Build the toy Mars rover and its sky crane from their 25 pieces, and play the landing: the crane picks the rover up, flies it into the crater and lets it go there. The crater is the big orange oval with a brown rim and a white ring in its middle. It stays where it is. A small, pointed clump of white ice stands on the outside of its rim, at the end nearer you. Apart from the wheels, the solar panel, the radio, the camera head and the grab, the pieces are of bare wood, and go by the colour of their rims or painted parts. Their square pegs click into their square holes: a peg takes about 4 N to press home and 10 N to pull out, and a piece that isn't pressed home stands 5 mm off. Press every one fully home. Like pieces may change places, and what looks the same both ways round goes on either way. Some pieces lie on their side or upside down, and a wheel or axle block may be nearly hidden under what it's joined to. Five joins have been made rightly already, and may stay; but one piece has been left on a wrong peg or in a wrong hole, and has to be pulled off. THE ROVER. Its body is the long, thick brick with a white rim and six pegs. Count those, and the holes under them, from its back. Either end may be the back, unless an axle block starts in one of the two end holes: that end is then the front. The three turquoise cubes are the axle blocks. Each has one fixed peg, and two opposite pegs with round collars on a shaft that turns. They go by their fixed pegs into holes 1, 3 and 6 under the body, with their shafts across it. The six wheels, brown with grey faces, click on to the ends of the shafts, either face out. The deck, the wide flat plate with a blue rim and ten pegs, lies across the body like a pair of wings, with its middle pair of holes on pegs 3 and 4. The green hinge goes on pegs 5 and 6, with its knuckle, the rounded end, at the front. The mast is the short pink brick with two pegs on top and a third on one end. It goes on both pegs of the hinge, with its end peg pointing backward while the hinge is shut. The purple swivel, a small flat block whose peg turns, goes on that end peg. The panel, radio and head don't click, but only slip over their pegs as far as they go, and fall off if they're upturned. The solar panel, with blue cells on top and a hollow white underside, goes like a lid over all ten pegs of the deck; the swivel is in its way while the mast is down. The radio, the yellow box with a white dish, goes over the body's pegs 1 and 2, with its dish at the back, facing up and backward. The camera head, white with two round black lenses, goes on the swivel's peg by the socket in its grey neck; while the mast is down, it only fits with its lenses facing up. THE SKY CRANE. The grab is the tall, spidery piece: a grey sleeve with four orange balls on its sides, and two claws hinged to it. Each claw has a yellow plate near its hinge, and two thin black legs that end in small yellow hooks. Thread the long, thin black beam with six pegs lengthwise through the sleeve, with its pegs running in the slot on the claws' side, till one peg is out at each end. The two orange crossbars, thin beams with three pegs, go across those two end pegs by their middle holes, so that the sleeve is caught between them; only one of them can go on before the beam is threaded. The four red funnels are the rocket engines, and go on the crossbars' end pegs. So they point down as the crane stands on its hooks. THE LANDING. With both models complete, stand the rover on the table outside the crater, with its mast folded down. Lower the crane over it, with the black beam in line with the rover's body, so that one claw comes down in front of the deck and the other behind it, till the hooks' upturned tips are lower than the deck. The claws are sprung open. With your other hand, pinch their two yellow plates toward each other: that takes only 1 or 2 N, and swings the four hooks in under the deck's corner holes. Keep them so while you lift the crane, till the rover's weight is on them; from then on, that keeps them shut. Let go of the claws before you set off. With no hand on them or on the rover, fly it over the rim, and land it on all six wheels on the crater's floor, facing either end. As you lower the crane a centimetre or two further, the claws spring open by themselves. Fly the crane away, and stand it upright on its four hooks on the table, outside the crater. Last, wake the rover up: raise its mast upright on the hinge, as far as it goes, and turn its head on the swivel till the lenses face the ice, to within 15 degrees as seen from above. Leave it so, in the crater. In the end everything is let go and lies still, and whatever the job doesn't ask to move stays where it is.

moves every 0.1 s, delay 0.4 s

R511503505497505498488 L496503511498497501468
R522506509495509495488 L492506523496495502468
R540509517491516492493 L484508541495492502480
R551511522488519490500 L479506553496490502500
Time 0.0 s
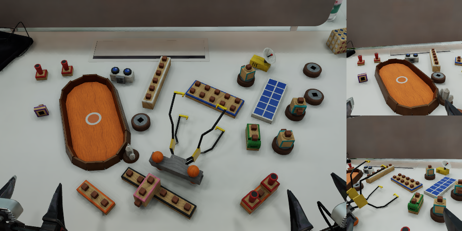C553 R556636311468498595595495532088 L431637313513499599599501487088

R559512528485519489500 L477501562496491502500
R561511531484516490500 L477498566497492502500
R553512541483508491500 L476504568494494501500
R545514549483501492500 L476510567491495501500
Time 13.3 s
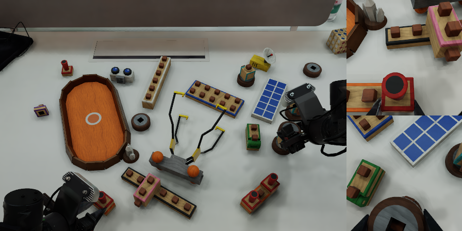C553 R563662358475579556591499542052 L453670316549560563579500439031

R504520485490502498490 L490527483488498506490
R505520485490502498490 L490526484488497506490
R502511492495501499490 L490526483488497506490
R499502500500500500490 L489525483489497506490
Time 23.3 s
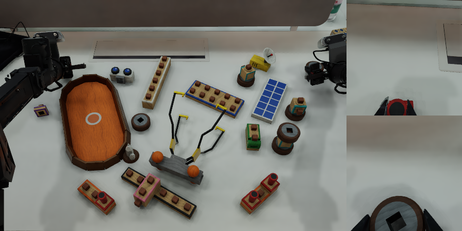C553 R598667423479556580597500525052 L410665421493556582600500508018

R447468497506515501490 L522473446508517501490
R442476498509516501490 L524472445509518501490
R438480499511517502490 L524473444510519500490
R446484501513515502490 L524476443509519500490
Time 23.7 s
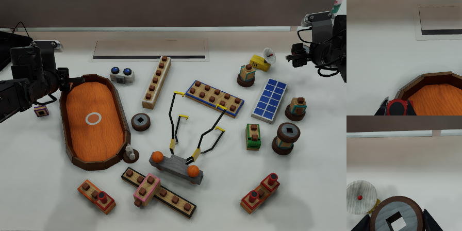C553 R582653421490558580599499514052 L416662404504558581600500496018

R454488502513514503490 L524477443509518500490
R471490504513510503490 L524479443510518500490
R483492507512508503490 L524480442510518499490
R493497508510504503490 L524481442510518499490
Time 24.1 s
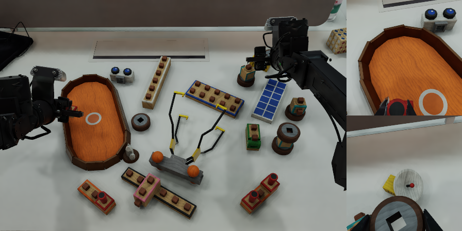C553 R556655416508559581600495493052 L426660375524558578596498472018

R497497509509502503490 L524482443510518499490
R498491509508500503490 L523486448509516499490
R498491508506500503490 L521490454507514498490
R498491506504499502490 L516495469507510499490
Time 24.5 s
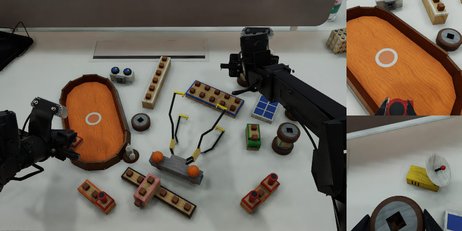C553 R549659415517554583598496483052 L435658350541555573588498453018

R498491506504499502490 L511498481507507499490
R498491506504499502490 L506501495507504500490
R498491506504499502490 L504500504507503499490
R498491506504499502490 L503494508507502500490
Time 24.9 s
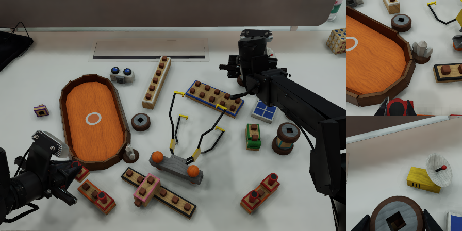C553 R548659415517551584598497482052 L441659332551552568581498441018

R498492504503499502490 L502491507506501500490
R499492503503500501490 L501491505505501500490
R499492503 L500491505505501500490
R499493502 L500491505505501500490
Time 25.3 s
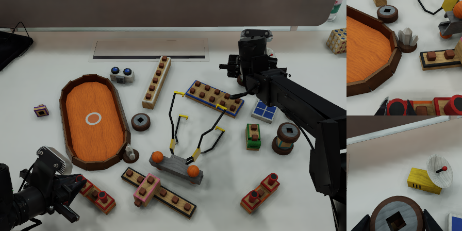C553 R548659416516551585598498482052 L443663328555551567578498438018

R500496501 L501491505505501500490
L501491505505501500490
L501493504504501500490
L501495502
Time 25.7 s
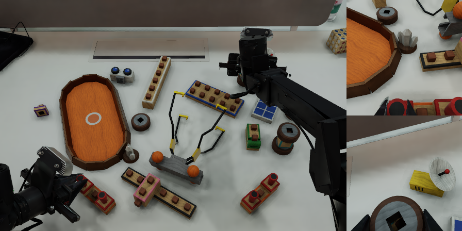C553 R548657417515549586598499483052 L444663328555550567578498438018

L501496501
L500498501
hold
hold
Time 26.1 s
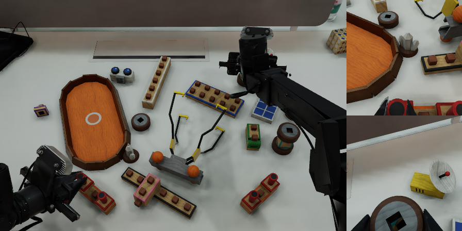C553 R548657417516549586598499482052 L444662329555548568578500437018

hold
hold
R501501499501500500490 L498502500498498499490
R502502498503500499490 L497505500497496499490
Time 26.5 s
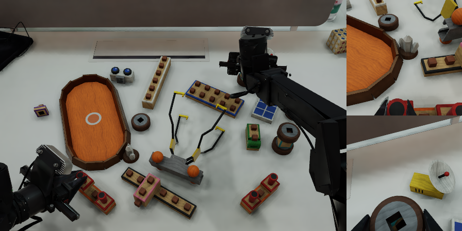C553 R548657417516549586598499482052 L444661329555548568577501437018

R501501498 L498505500498496500490
R500498500 L497505500498497500490
R500499500 L498505499
R500500500 L499505499
R500501500 L499504499
R500501500 L499505500
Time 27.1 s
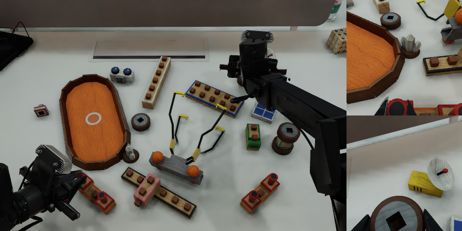C553 R549659416516547587598500482052 L443662329554548569579500439018

R500503500 L499506499
R500505499 L499507499
R500505499 L499505499
R500505499 L499504499
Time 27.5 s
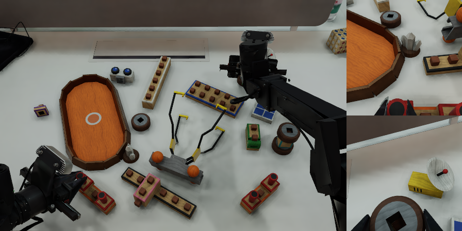C553 R549659416516546587598500482052 L443662329554548569579500439018

R499504499 L499502499
R499504499 L499502499
R499505499 L499502499
R499504499 L499502499
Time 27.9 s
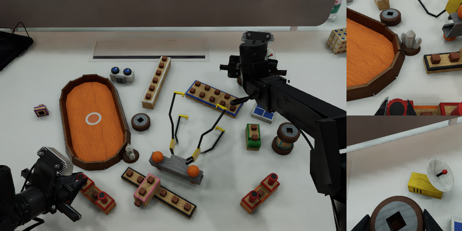C553 R549659417517545588598500481052 L443664329554548569579499439018

R499504499 L499502499
R500504499 L500502499
R500504499
R499503499
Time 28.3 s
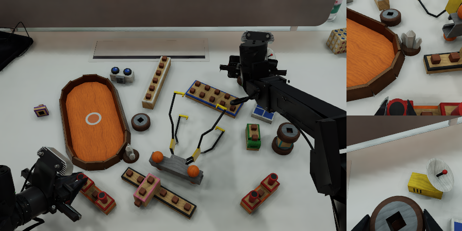C553 R549659417517545588598500481052 L443664329554548569579499439018

R499503499
R499503499
R500503499
R500503499
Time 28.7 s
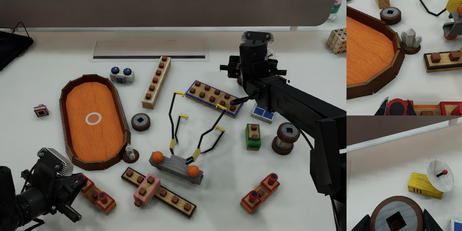C553 R549659417517545588598499482052 L443664329553549569579499439018

R500503499
R500503499
R500502500
R499502499
R499502499
R500502500
R500502500
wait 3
R501499501499496500490 L498511496496497501490
R501497502500493500490 L496521491491494502490
R500498501500494500490 L495526489489494503490
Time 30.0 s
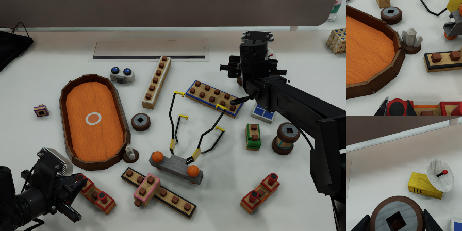C553 R549659417516545588598500482052 L443664329553549569580499440018

L494531486486495503490
R501493502502511500490 L494528487487496503490
R501494501502522501490 L494525487488496502490
R502495500503519501490 L494525487489496503490
R503495500503509501490 L494525487488496503490
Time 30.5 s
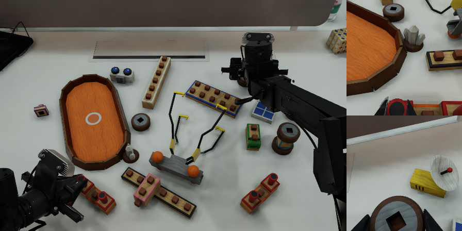C553 R549660416510548587599500488052 L443665329551550570581499442018

R502495502503497501490 L496513493494498502490
R501495503503490500490 L499502499499499501490
R501494503502492500490 L500502499500500501490
R501493502502496500490 L500500501502500500490
